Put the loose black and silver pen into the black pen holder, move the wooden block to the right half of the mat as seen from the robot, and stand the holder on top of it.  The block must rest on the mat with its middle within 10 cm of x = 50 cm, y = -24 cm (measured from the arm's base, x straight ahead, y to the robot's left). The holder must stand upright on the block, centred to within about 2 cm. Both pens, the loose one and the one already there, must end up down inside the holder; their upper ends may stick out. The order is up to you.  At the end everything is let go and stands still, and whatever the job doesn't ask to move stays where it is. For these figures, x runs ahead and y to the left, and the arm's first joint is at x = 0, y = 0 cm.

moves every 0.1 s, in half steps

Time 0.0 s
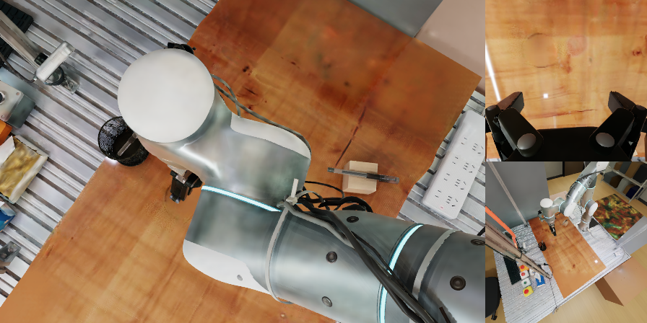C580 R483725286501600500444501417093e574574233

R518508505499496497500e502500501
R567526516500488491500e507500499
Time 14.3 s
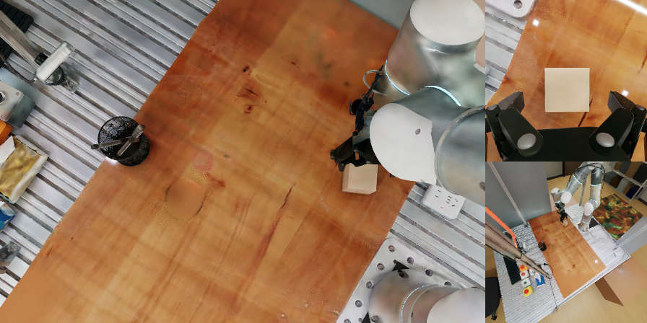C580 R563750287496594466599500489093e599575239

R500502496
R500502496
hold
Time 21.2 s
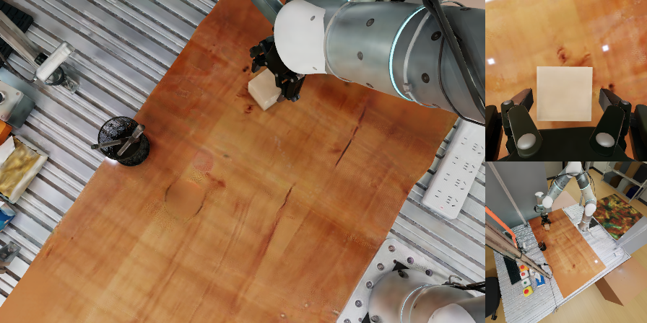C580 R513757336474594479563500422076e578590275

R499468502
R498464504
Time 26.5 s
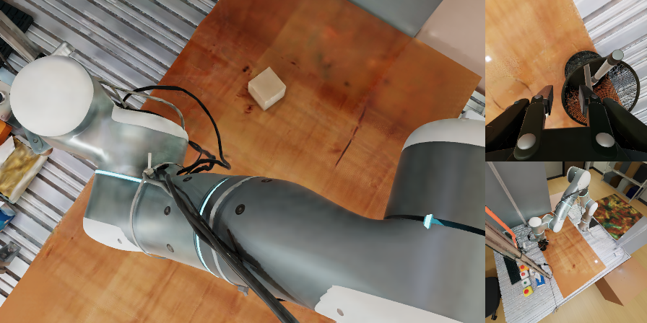C580 R443745295498600503545503411031e538590249

R503510499501500498469
R501508498501500498469
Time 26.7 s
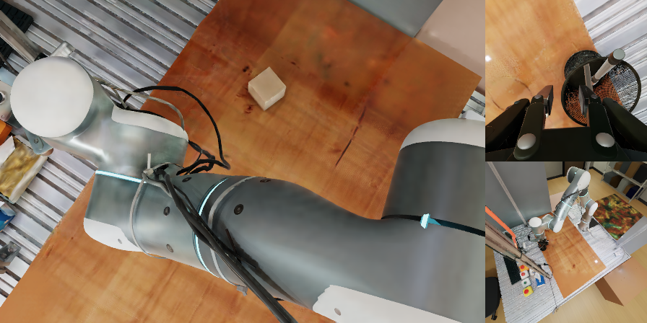C580 R443745295498600503545503411022e538590249

R501508498500500500470
R503506499500500500487
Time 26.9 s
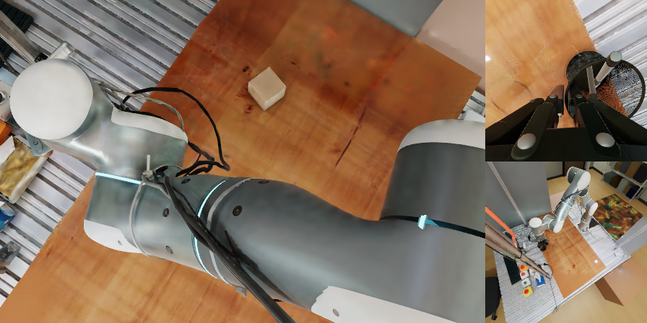C580 R443746295498600503545504411004e537590249

R504506500
R504504500
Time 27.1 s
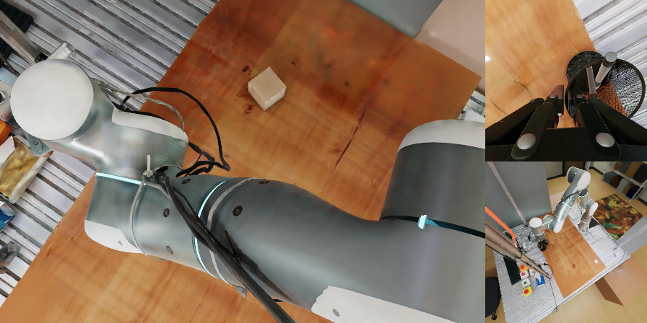C580 R443746295498600503545504411004e537590249

R504492500
R504480500
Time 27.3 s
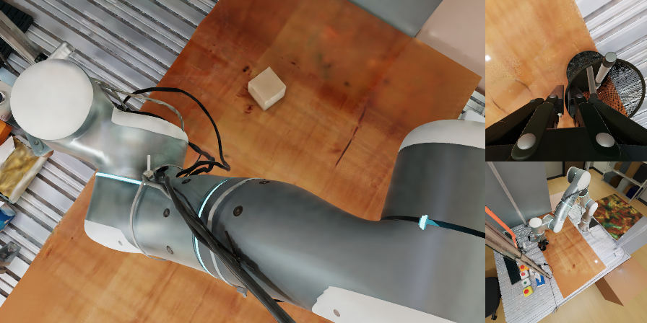C580 R444746295499600503545503411004e538590249

R500470500
R495462502
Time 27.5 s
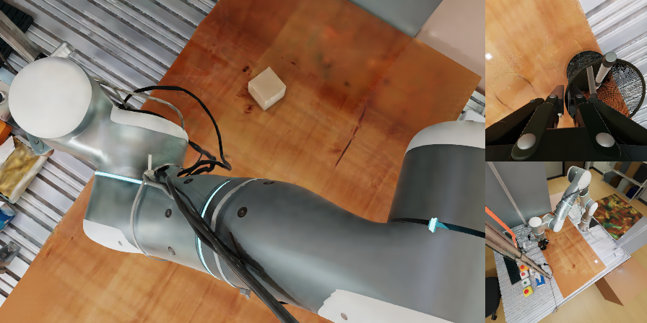C580 R445744295500600503545503411004e539589248

R490472501
R488482500
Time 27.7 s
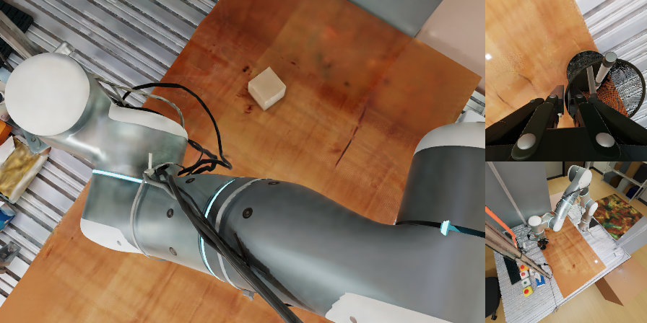C580 R444741295499600503545503411004e540588248

R492492498
R494494499
R494494499
R494494499
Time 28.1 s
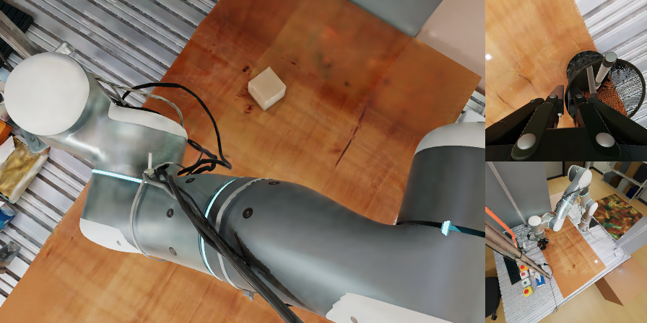C580 R444741295499600503545503411004e540588248

R494496499
R496498498
